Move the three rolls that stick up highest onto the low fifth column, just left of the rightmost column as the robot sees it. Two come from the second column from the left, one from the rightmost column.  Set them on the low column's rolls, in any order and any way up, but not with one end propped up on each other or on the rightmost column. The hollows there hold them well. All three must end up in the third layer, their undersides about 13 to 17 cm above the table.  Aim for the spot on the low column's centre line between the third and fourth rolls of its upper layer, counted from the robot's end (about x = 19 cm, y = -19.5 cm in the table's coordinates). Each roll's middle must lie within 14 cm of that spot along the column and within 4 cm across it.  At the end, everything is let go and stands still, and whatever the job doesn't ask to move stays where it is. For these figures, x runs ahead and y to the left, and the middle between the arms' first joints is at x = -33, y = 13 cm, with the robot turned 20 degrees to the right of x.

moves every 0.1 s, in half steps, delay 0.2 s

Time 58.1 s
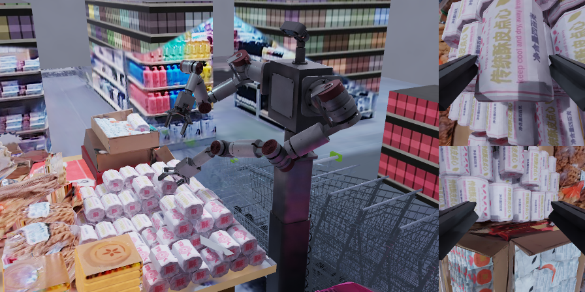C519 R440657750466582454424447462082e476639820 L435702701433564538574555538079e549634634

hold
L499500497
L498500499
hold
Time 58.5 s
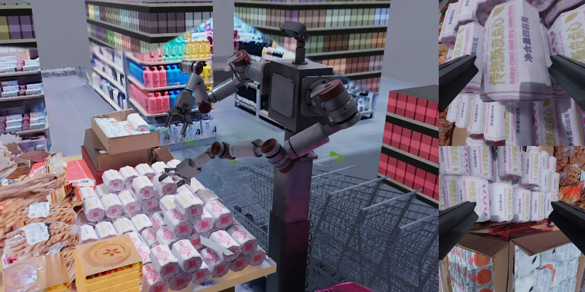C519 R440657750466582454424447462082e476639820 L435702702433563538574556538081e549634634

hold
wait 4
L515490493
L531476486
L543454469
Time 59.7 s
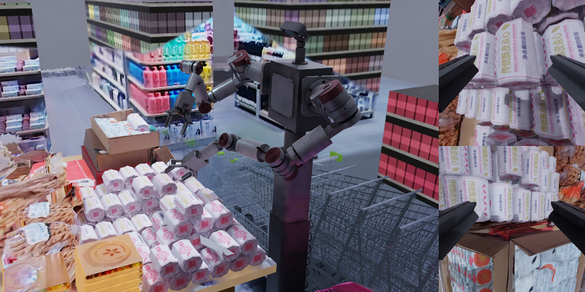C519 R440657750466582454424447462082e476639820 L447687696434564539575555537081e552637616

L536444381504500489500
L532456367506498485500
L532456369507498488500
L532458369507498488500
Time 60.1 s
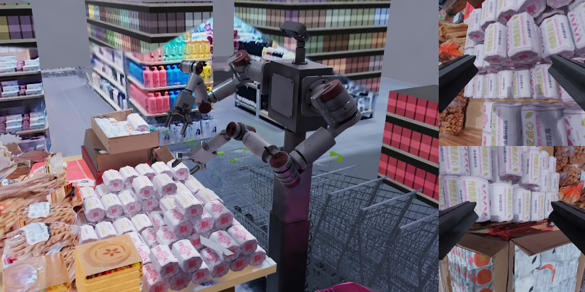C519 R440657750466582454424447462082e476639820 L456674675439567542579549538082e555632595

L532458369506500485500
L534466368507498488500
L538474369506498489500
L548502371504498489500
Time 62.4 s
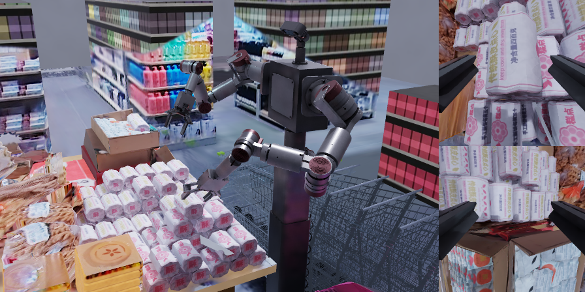C519 R440657750466582454424447462082e476639820 L470682620450572548585531541082e577626566

L485524518
L488516515
L493508508500498500460
L499502504500498500460
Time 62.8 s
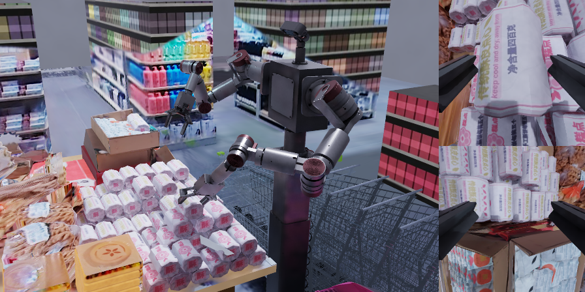C519 R440657750466582454424447462082e476639820 L467688624451572548586531542082e574628569

L502502501500500500460
L500500500500500500460
L500500500500500500460
hold
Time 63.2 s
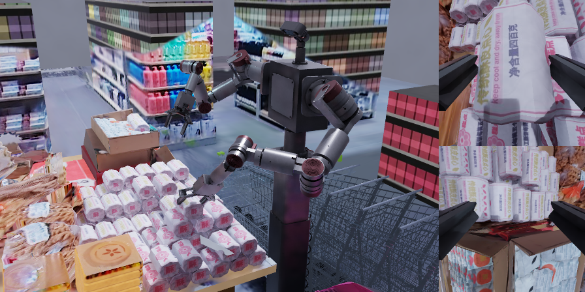C519 R440657750466582454424447462082e476639820 L467688624450572547585531542079e574628569

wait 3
L500476500
L500450500
L496446535
L486450572498500506490
L484472607495502509490
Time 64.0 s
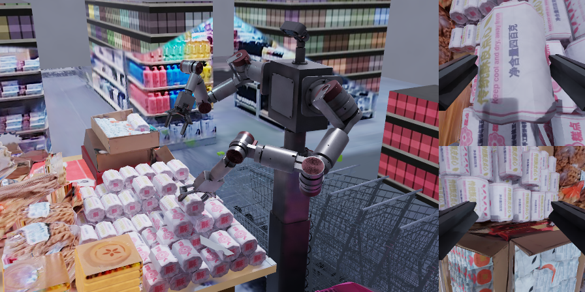C519 R440657750466582454424447462082e476639820 L467681625450573547585530543079e572627570

L485496622495502509490
L485502633497504509490
L485504633497504508490
L487506634497502508490
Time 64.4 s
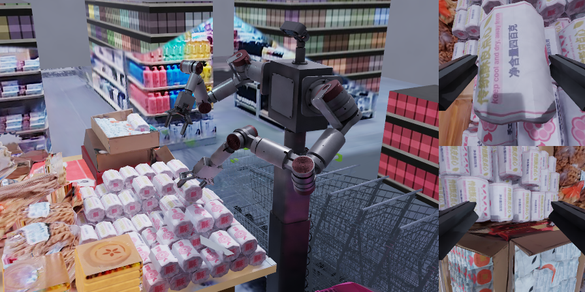C519 R440657750466582454424447462082e476639820 L464680649447572545584535542079e565630578

L486502636497502509490
L486504636497504508490
L486504636497502508490
L485504633497502508490
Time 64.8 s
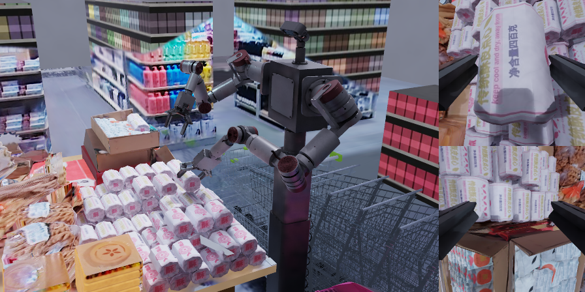C519 R440657750466582454424447462082e476639820 L461681675444571543582540541079e557634594

L485508633497502508490
L480522616498502506490
L477538602
L475550580
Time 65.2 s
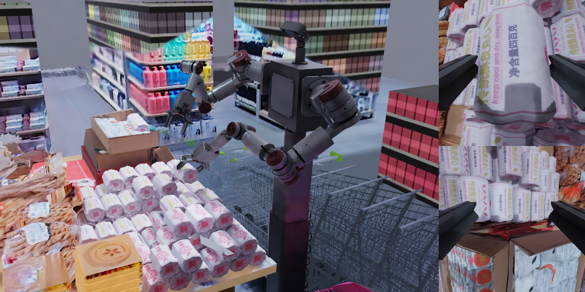C519 R440657750466582454424447462082e476639820 L457685700441569542580544540079e551636614

L476552570
L482540549
L489524536e490484533
L493512519e490486511
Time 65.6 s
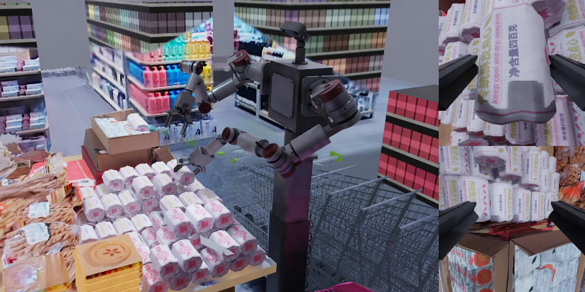C519 R440657750466582454424447462082e476639820 L452696713441569542580544541079e549635628

L495500507
hold
hold
hold
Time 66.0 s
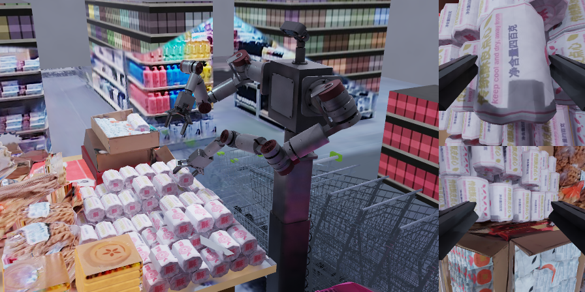C519 R440657750466582454424447462082e476639820 L451697714441569542580545540079e548634631

L501514503
L502530501
L502530501
L502526501
L502514501500500500514
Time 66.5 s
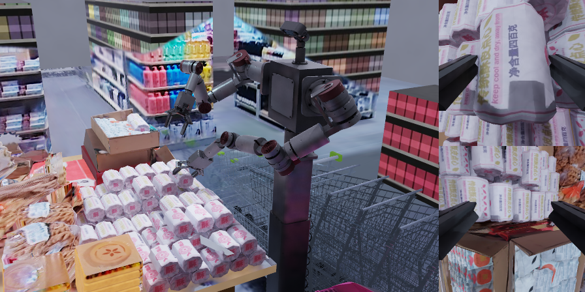C519 R440657750466582454424447462082e476639820 L451701714440569542580545540079e549634631

L501504503499500502505e493494495
Le494492493
L498500495
hold
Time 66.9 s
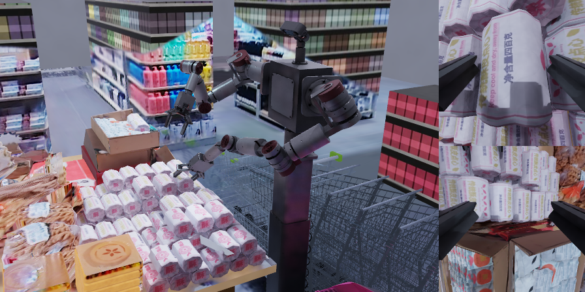C519 R440657750466582454424447462082e476639820 L451703715440568542579546540081e549635632

hold
hold
hold
hold
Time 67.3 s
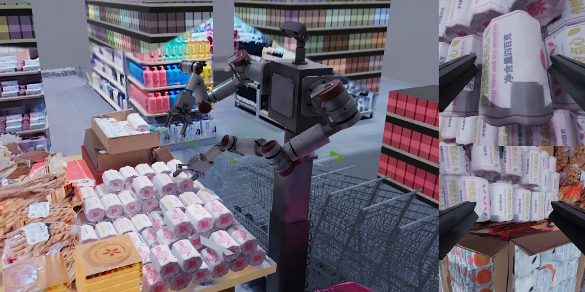C519 R440657750466582454424447462082e476639820 L451702715440568542579546540081e549635630

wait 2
L513488494
L526476486
L536452471
L543432465
L545414453e492484424
L546402445e490476424
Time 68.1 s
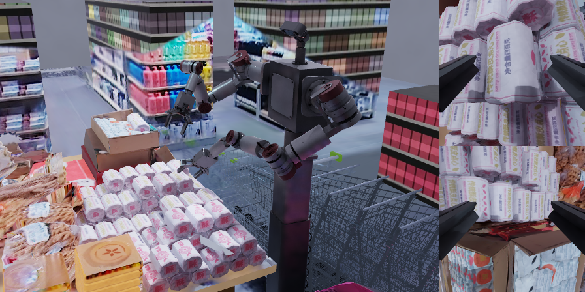C519 R440657750466582454424447462082e476639820 L459692712440568542580546540081e549635621

L542408422
L544418410
L539436412
L532448420
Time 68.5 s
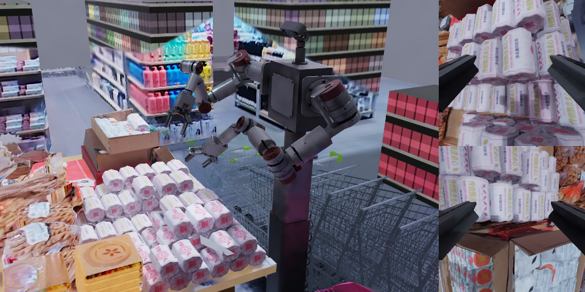C519 R440657750466582454424447462082e476639820 L469674698440568542580545540081e549632606

L522466440
L515476459
L506490479
L500498494
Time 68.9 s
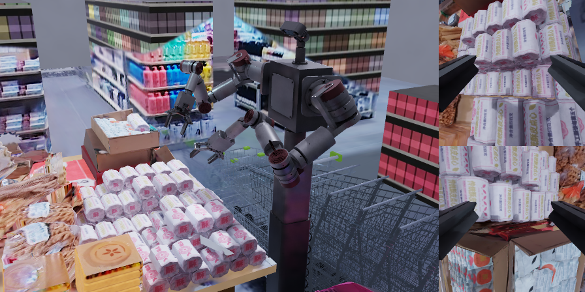C519 R440657750466582454424447462082e476639820 L475666686440568542580546540081e552630595

hold
hold
hold
hold
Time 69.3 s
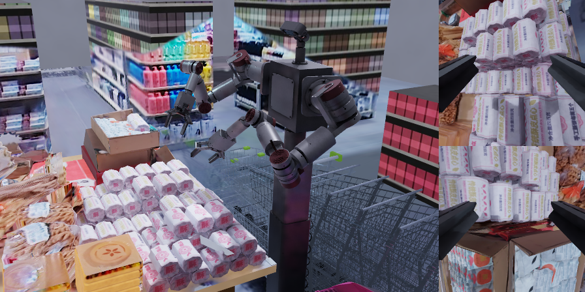C519 R440657750466582454424447462082e476639820 L475665685440568542579546540081e552629594

hold
hold
hold
hold
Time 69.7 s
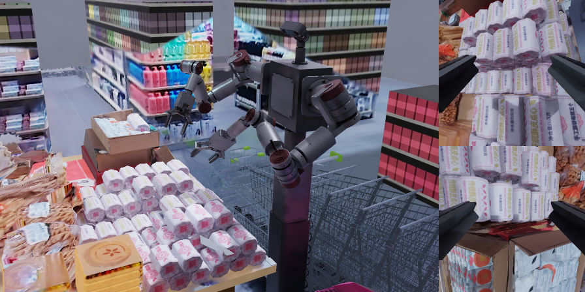C519 R440657750466582454424447462082e476639820 L475665685440568542579546540081e552629594

hold
hold
hold
hold
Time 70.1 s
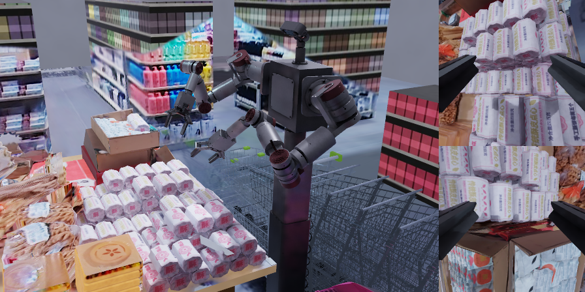C519 R440657750466582454424447462082e476639820 L475665685440568542579546540081e552629594

done
